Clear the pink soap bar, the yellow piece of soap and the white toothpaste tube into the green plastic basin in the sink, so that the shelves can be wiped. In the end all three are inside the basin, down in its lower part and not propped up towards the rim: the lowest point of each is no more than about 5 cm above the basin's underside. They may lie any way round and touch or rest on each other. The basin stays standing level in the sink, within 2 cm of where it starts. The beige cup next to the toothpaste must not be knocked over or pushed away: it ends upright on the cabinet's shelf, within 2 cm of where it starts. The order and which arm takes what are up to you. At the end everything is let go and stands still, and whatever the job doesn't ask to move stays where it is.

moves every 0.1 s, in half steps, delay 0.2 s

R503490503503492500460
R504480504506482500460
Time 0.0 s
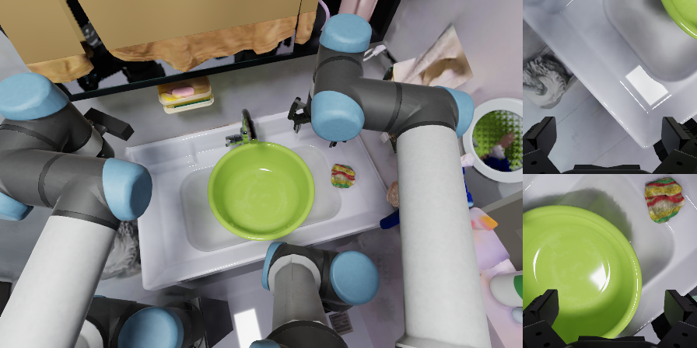C564 R534649345500600499588499452085 L420648315498600500589502455085

R509468508511470501460
R511462509514464501472
R512458511514462501487
R511456509514462501500
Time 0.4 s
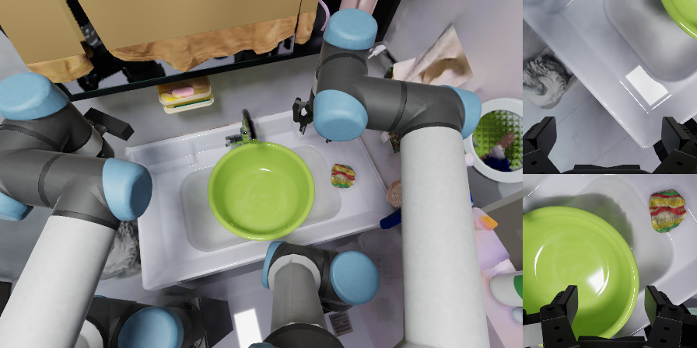C564 R536644346500600505594502466045 L420648315498600500589502455085

R511458509514462501500
R511458509515460502500
R511460509514460501500
R511458509514460501500
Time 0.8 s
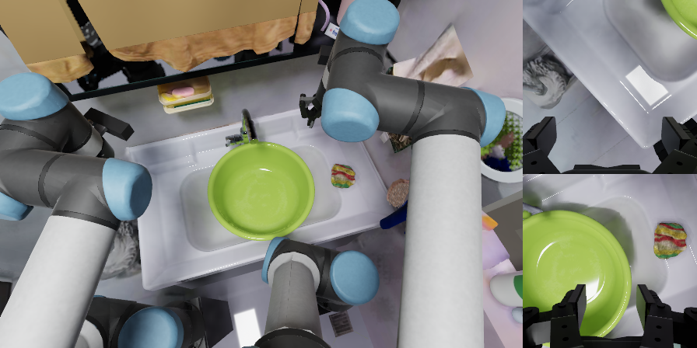C564 R538636348497599514599504490042 L420648315498600500589502455085

R511458509514460501500
R511456509515460502500
R513456512515462502500
R515456514515462502500
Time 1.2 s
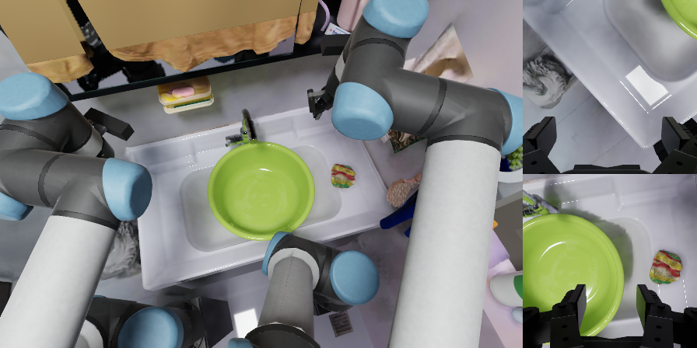C564 R540628350492597522599505516042 L420648315498600500589502455085

R519452518517462504500
R519448521517462504500
R524442527518464505500
R528440534521464505500
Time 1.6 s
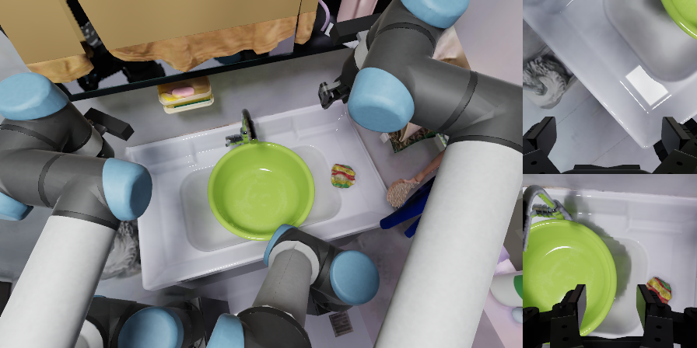C564 R543619353484594530592503539042 L420648315498600500589502455085

R540432548522468510500
R546426561523472511500
R556422571523482514500
R557426575523488517500
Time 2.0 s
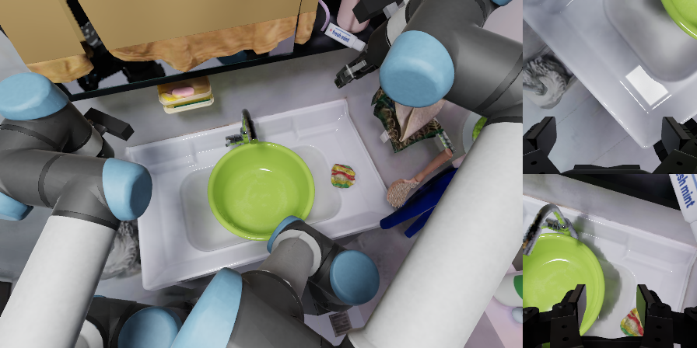C564 R548609360474589537583501556042 L420648315498600500589502455085

R550438565519492515500
R541450555515494514500
R521474529507496507500
R509492513
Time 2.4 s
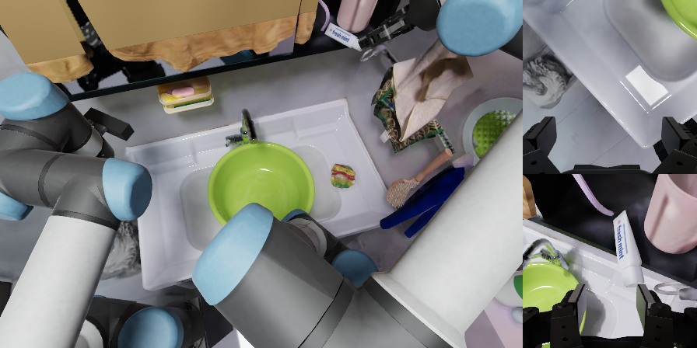C564 R558596372463581546578499563042 L420648315498600500589502455085

hold
hold
hold
R495524510493498495500
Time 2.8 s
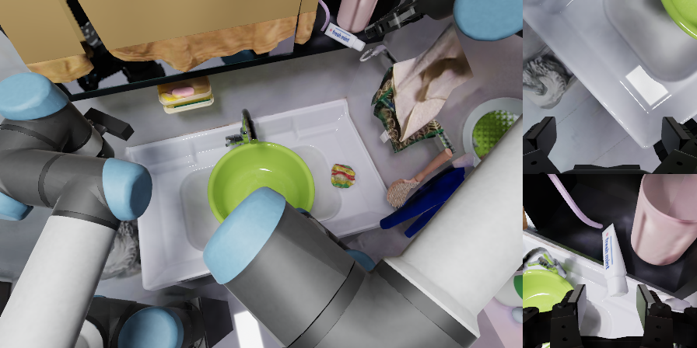C564 R559593375461579547577500563042 L420648315498600500589502455085

R481568536478494485500
R464606562468490473500
R460600560472492474500
R474556534485496486500
R492518509
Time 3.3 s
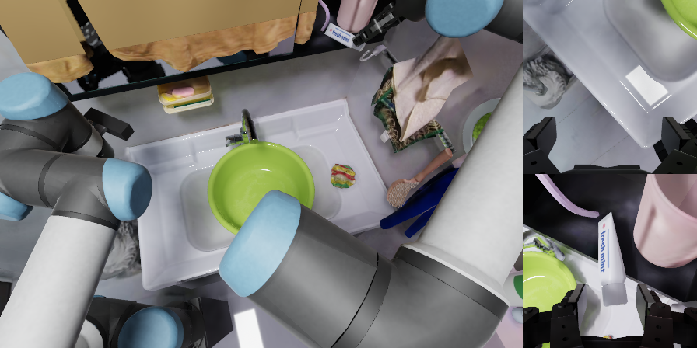C564 R556605382468588535575500566042 L420648315498600500589502455085

hold
hold
hold
hold
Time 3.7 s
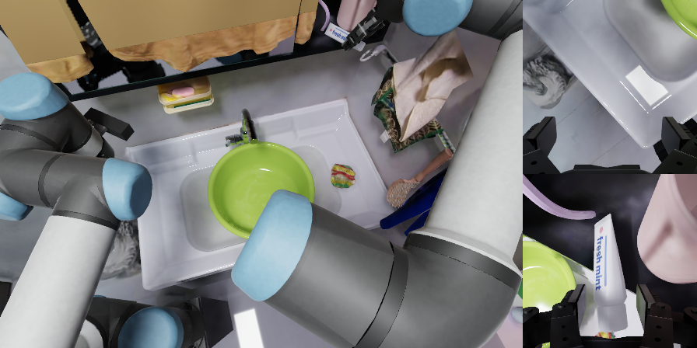C564 R554609384471590532574500567042 L420648315498600500589502455085

R500502500500500500460
R499502499500500500460
R500502500500500500460
R500500500500500500473
R500500500500500500474
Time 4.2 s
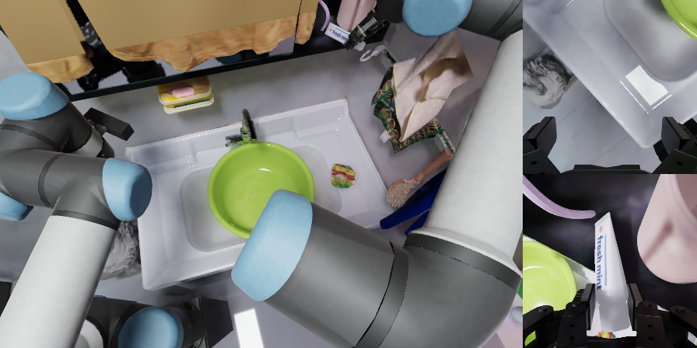C564 R554610384471590532574500567026 L420648315498600500589502455085

R500500500500500500474
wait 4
R504488496
R510474493
R526464484
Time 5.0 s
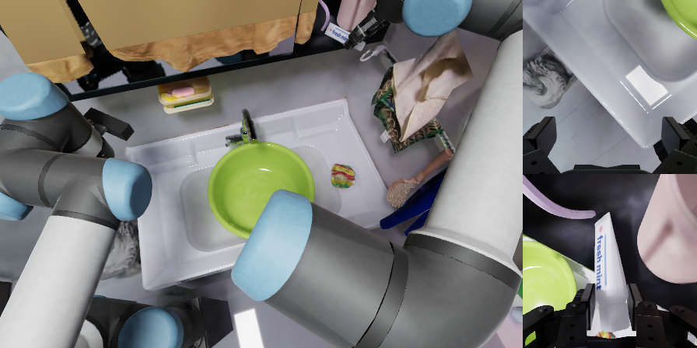C564 R554609384471590531574500567026 L420648315498600500589502455085

R539462478
R545466476
R541466477
R525478486
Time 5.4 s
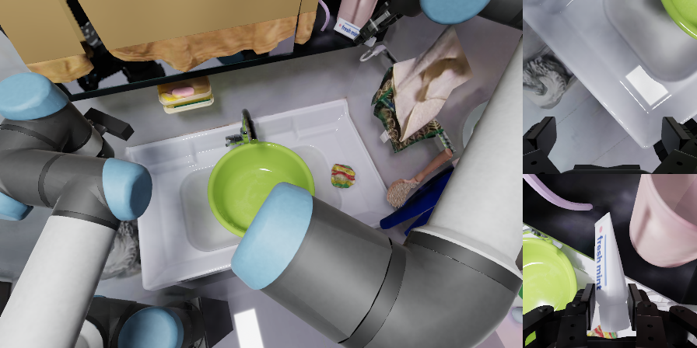C564 R559604381471591531574501567026 L420648315498600500589502455085

R510486493
R500496500
R500496500
hold
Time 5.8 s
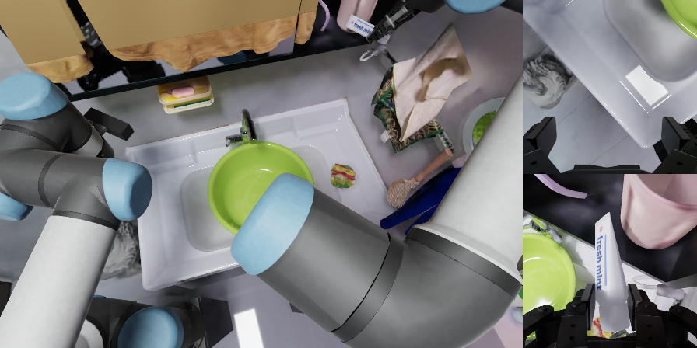C564 R563601379471591531574500567026 L420648315498600500589502455085

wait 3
R491498487
R467504457500506500490
R435516416501514501490
R410534382504520502490
R397554364504522502490
R398572365504522502490
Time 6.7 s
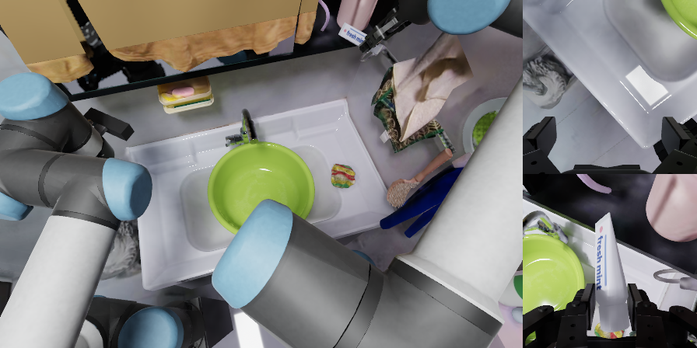C564 R553603367473590534579500562026 L420648315498600500589502455085

R409582380503522503490
R429578405504518504490
R455556441503512503490
R480528475
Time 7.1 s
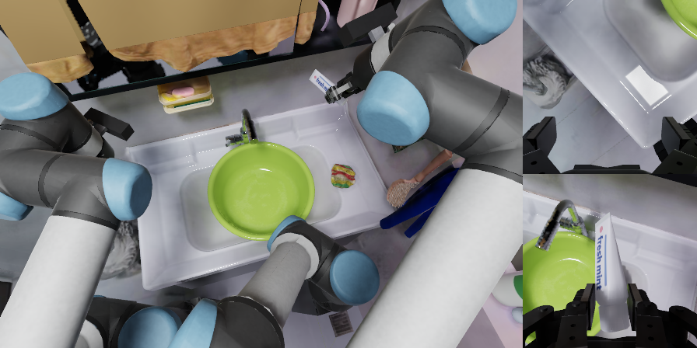C564 R537616345477589540586500551026 L420648315498600500589502455085

R495510494
hold
hold
hold
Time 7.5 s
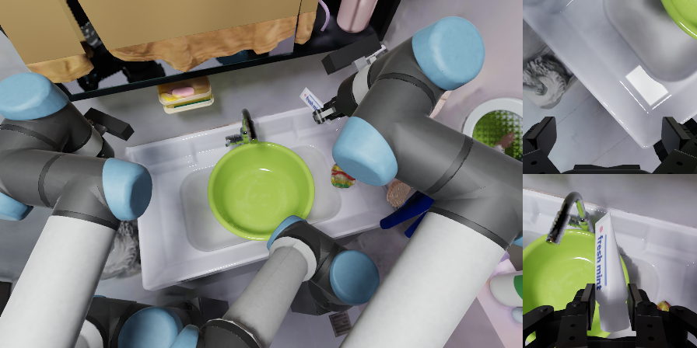C564 R534620341477588541587500549026 L420648315498600500589502455085

R501508504
R508520515499494499490
R514542531497488497490
R517568543496480496490
R515594556496476496490
R512616562496470496490
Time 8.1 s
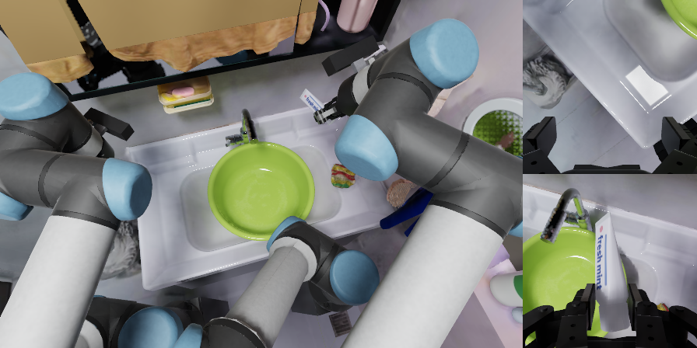C564 R536626346476589539584499554026 L420648315498600500589502455085

R505638563495464494490
R496658555496460493490
R481676544495458491490
R467686527496456493490
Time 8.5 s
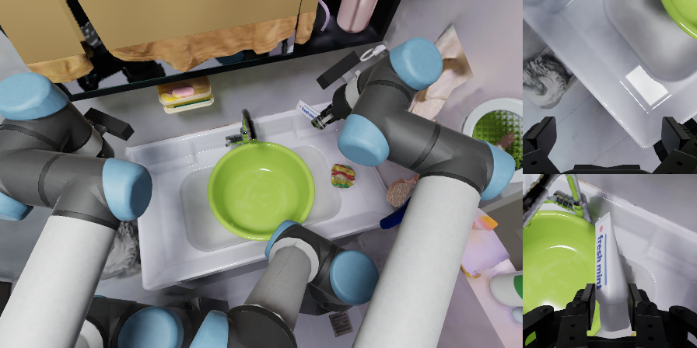C564 R538649357472591531571498571026 L420648315498600500589502455085

R454692509493454493490
R445692487495452494490
R437686465495452494490
R432676442495452494490
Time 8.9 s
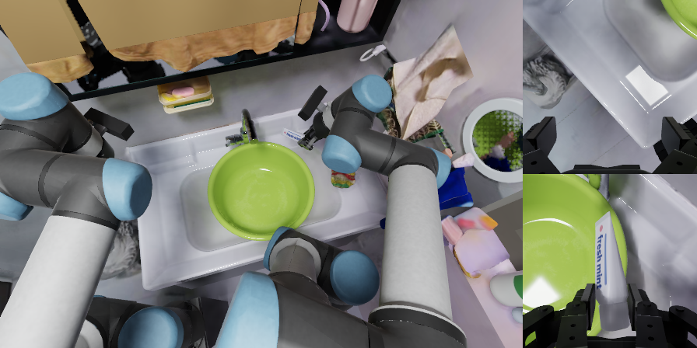C564 R532678360469593522552497586026 L420648315498600500589502455085

R433660425495454494490
R438642413496458496490
R443622406497460497490
R450600405497464497490
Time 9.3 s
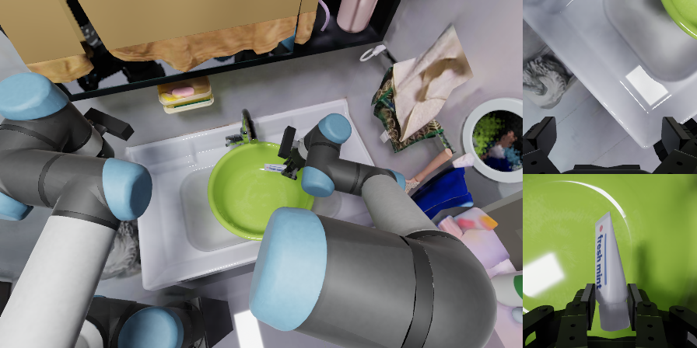C564 R519712348468594509521498598026 L420648315498600500589502455085

R458580411497468497490
R469560423497474497490
R479542441497480497490
R488524463499488499490
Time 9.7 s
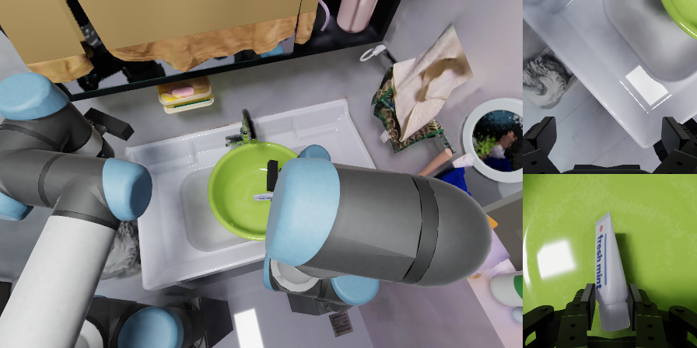C564 R511728333468595501501499600026 L420648315498600500589502455085

R495510483
R497504494
hold
hold
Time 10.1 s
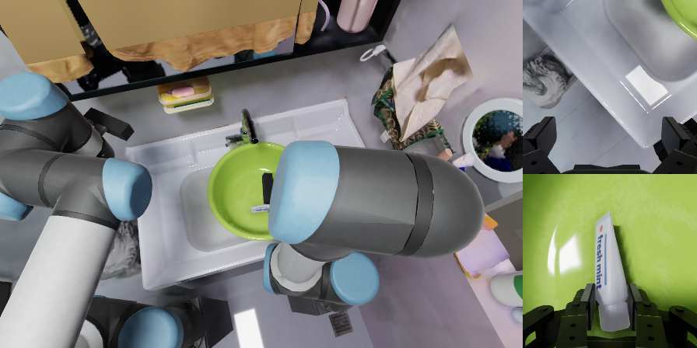C564 R509731328469595499496500600026 L420648315498600500589502455085

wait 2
R500496500500500500518
R500492500500500500518
R500488500500500500518
R500488500500500500513
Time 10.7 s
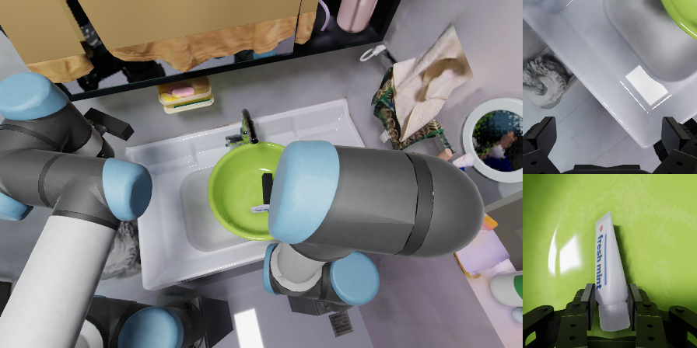C564 R509730328469595499496500600032 L420648315498600500589502455085

R497478500
R496468501
R486434502500504500524
R479408500501506501524
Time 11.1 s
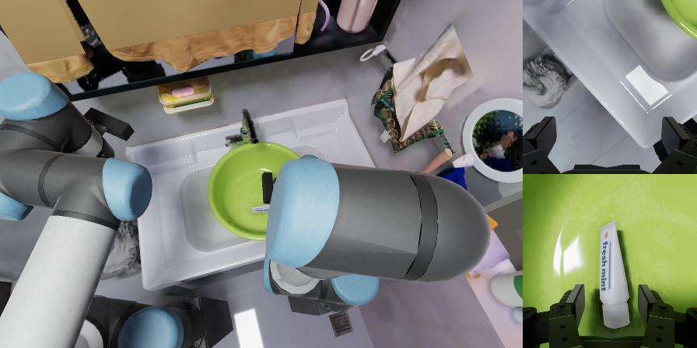C564 R509727327469595499496500600044 L420648315498600500589502455085

R466388504503520506523
R459390508504532510511
R453394510504542513500
R453400510505542514500
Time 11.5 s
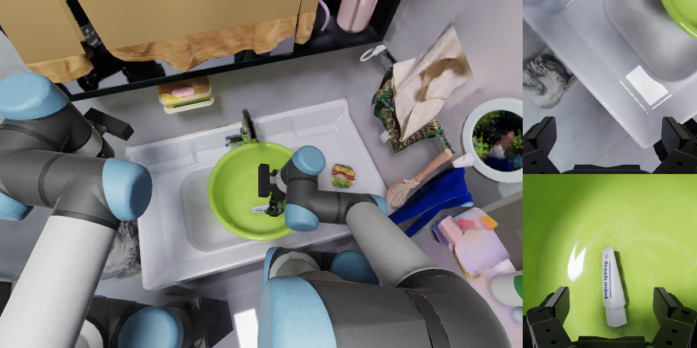C564 R505712327467594501503500600068 L420648315498600500589502455085

R453402510505542514500
R453404510505542514500
R450402513506542516500
R448404514508540517500
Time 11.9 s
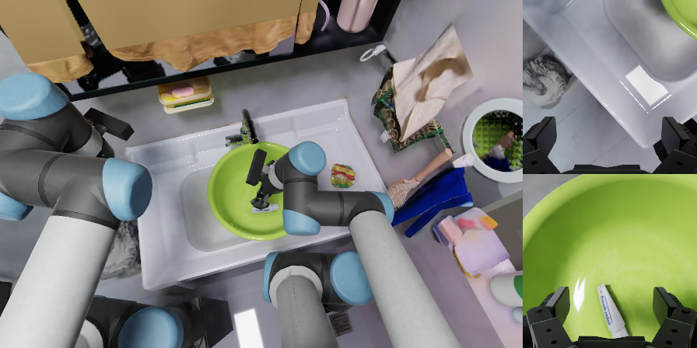C564 R495692329460591515533499594067 L420648315498600500589502455085

R445406517512540519500
R445408520513538521500
R444410521516538521500
R443410524516536521500
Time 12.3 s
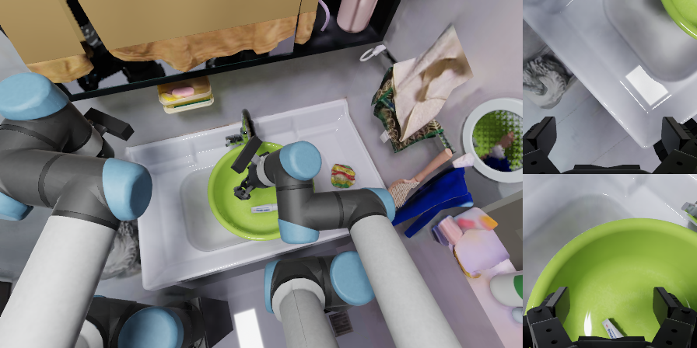C564 R485676332456584531556499583067 L420648315498600500589502455085

R445410528517536519500
R446410532519536518500
R448410538522536518500
R450412540523534520500
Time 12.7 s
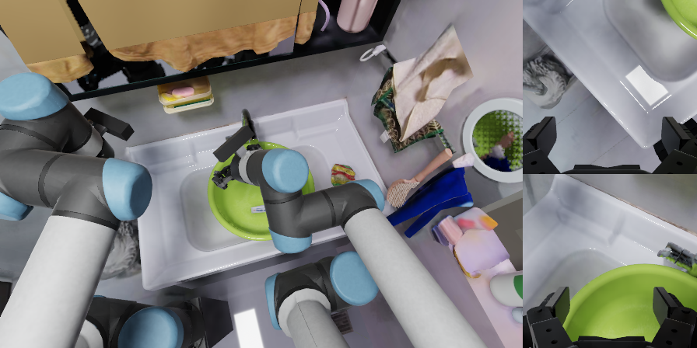C564 R476660337455575549573499568067 L420648315498600500589502455085

R456412547524532518500
R457412551526532517500
R460412554527532516500
R459412556527532516500
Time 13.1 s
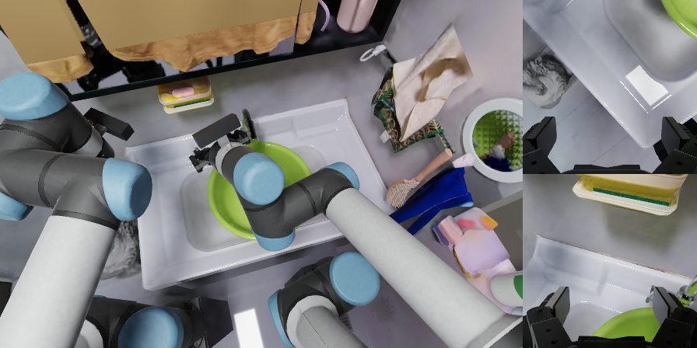C564 R467644345460561569586498551067 L420648315498600500589502455085

R466424549523526514500
R471436542521522511500
R486464523511512506500
R492482509505506503500
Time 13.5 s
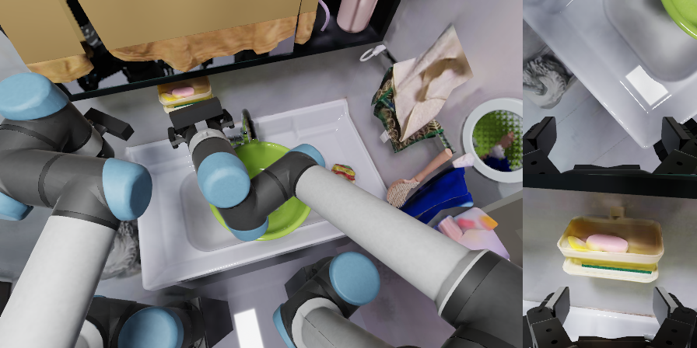C564 R461631354469546583593500536067 L420648315498600500589502455085

hold
hold
hold
hold
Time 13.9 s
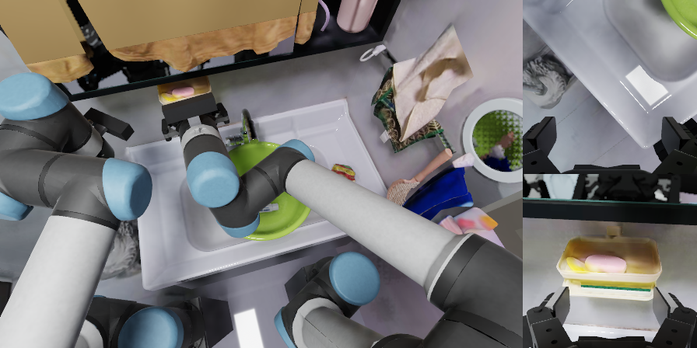C564 R460629355470544585594500533067 L420648315498600500589502455085

R487502528503504500500
R461512586507512499500
R439530635510518499500
R443536626509518498500
R469524568504510499500
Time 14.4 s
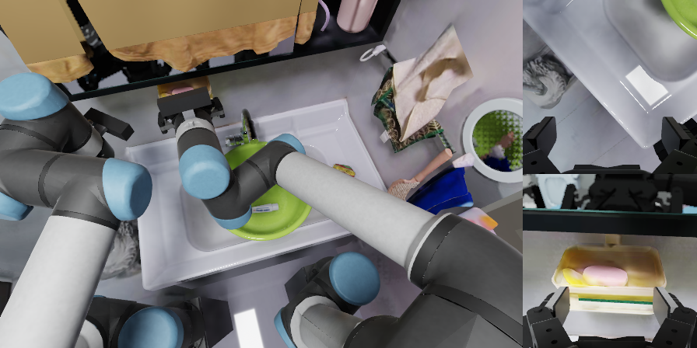C564 R456630363474542587596499529067 L420648315498600500589502455085

R492508521
hold
hold
hold
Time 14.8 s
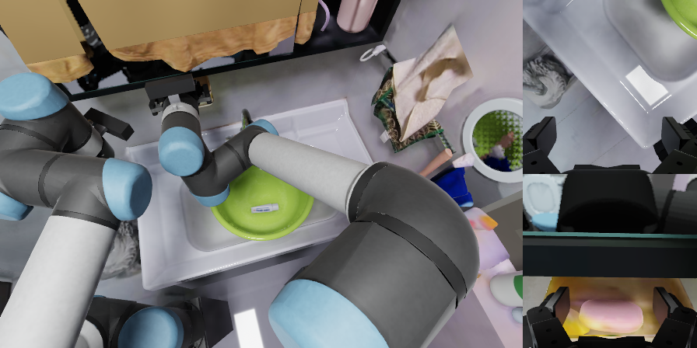C564 R451634376480540590597497523067 L420648315498600500589502455085

R500506503492500500500
R498514504483500496500
R500518506476500494500
R500516506476500494500
R501508504483500496500
R500502503492500500460
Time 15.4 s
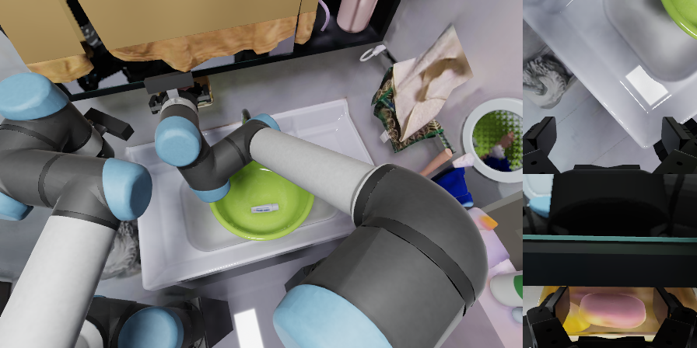C564 R451637376481551584597497524067 L420648315498600500589502455085

R500500500500500500460
R500500500500500500460
R500500500500500500460
R500502500499500499460
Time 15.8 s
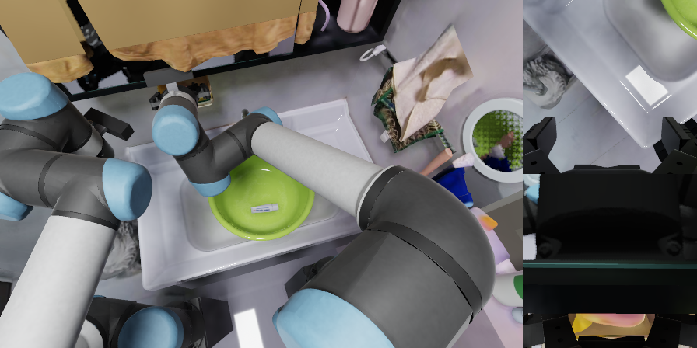C564 R450637377481553583597498523053 L420648315498600500589502455085

R500500500500500500460
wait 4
R501490499507500502490
R500480497514500504490
R503470495525500507490
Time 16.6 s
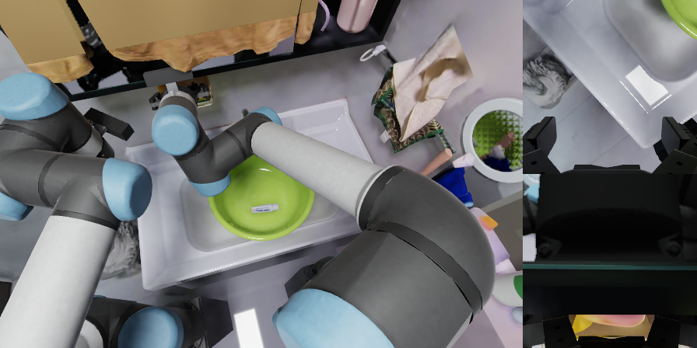C564 R450637377481553583597498523053 L420648315498600500589502455085

R503470495528502510490
R505476493526502509490
R503480495521502508490
R502492496511500503490
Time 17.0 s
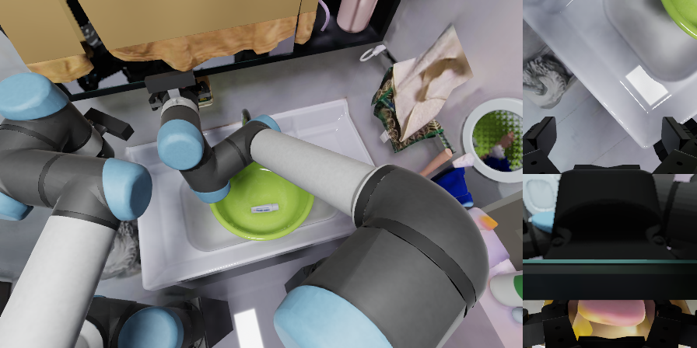C564 R451631376479538590597500522053 L420648315498600500589502455085

hold
hold
hold
hold
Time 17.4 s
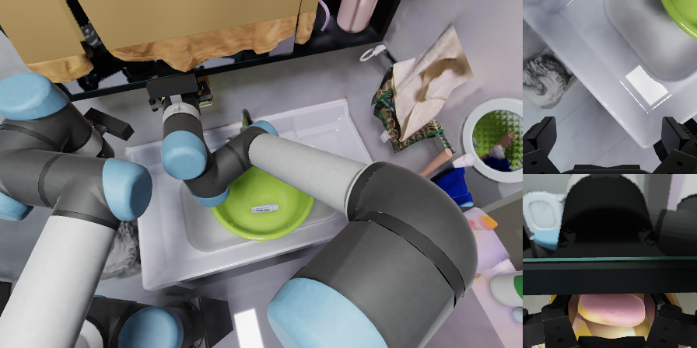C564 R451630376479533592597500522053 L420648315498600500589502455085

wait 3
R507496483
R524486443496496498490
R548480392492492497490
R566484361489488497490
R567496365489488499490
R549502402492492500490
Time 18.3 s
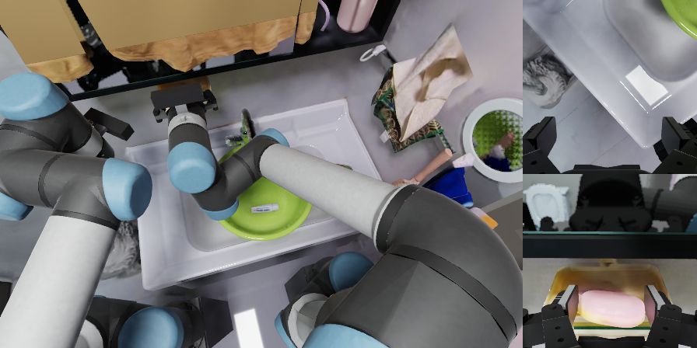C564 R458628360476538590597499526053 L420648315498600500589502455085

R524500455
R505498488
hold
hold
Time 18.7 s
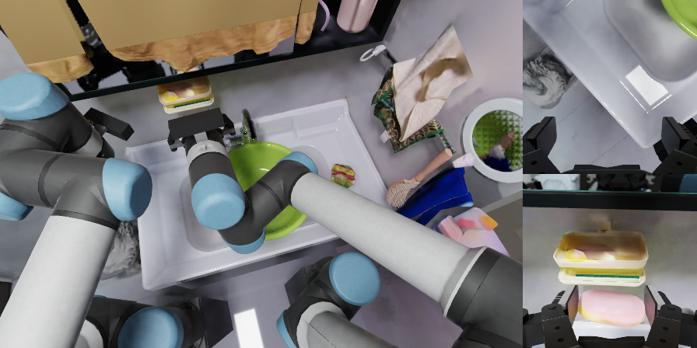C564 R464629348473541587596500530053 L420648315498600500589502455085

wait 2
R501510504499502501490
R503546516491508502490
R507596529483516505490
R516648539473526506490
R530688540466536507490
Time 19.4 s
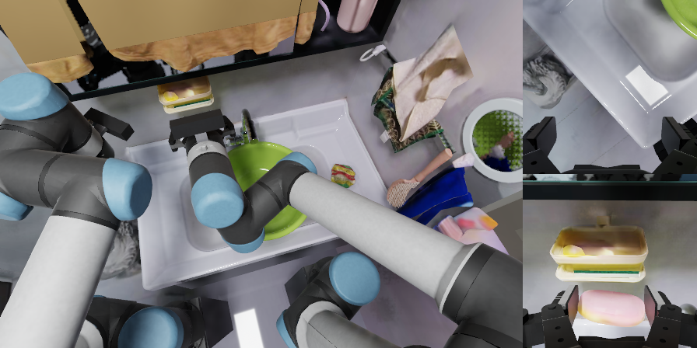C564 R465636350476545586597502526053 L420648315498600500589502455085

R546718534461546508490
R564734521461552508490
R579740504463556506490
R594734485464558502490
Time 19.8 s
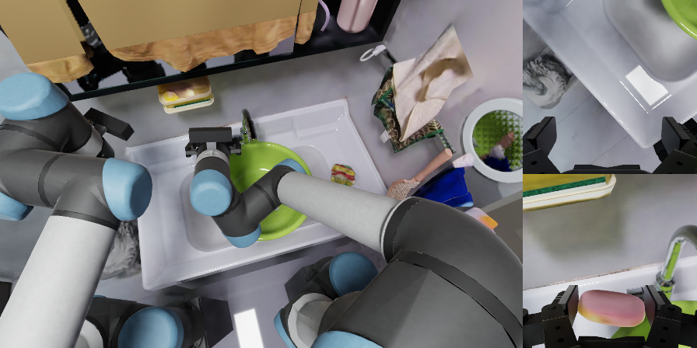C564 R472673356495563578600510499053 L420648315498600500589502455085

R601716469470558500490
R604692455473556497490
R599660449480550496490
R589628447483542496490
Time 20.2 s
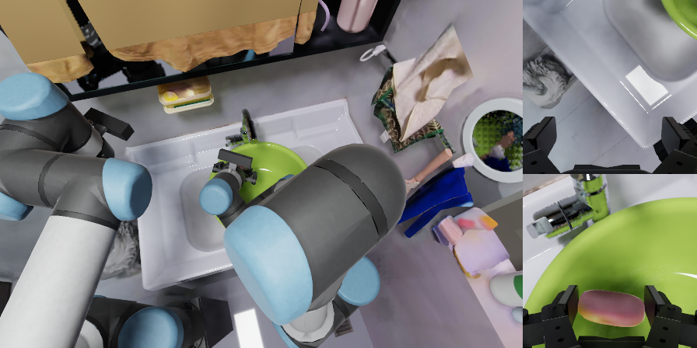C564 R486708353516576563594507466053 L420648315498600500589502455085

R570592456490532495490
R546556470493520495490
R521524487497510497490
R506506497
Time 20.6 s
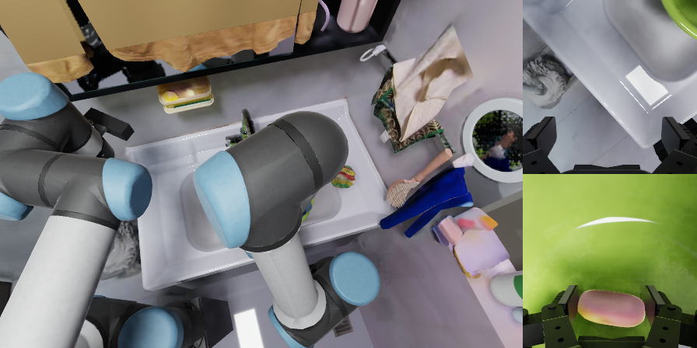C564 R502731343534581549582500443053 L420648315498600500589502455085

hold
hold
hold
R501496501500500500514
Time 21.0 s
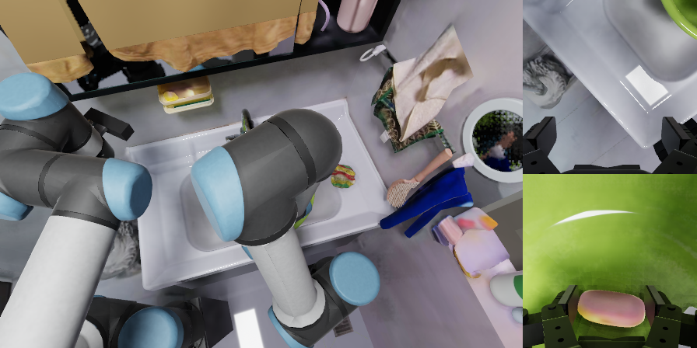C564 R503732343534581548581500442053 L420648315498600500589502455085

R501492501500500500512
R500490500500500500512
R500490500500500500509
R497482497
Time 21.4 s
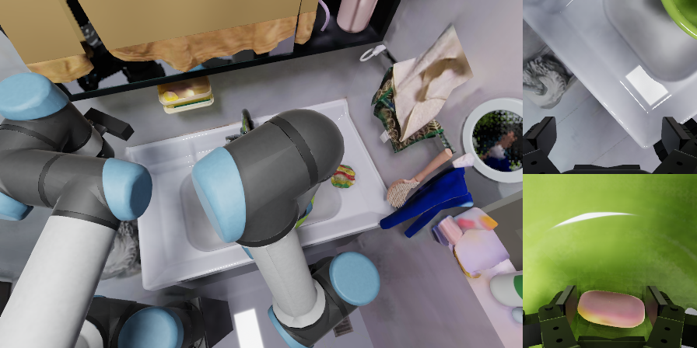C564 R503731343534581548581500442065 L420648315498600500589502455085

R497472494
R491444487
R488422481501498501500
R474398477503484500479
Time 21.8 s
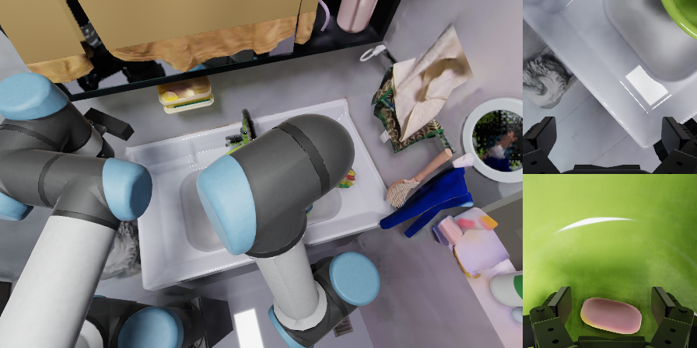C564 R502727342535581547581499442065 L420648315498600500589502455085

R466394477504472499479
R457396476504460499480
R457402476504458499494
R456406478504456499500
